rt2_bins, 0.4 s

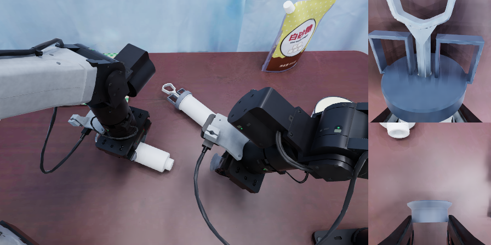R 162 -44 66, 22 40 -89, 86 -50 -1, 32. L 219 141 34, -5 -11 -99, 90 -43 1, 43. Camera -11 56 535, 50 -5 -86, -6 -100 2

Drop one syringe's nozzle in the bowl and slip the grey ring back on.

0 126 151 119 128 128 139 200 128 128 128 128 128 128 172
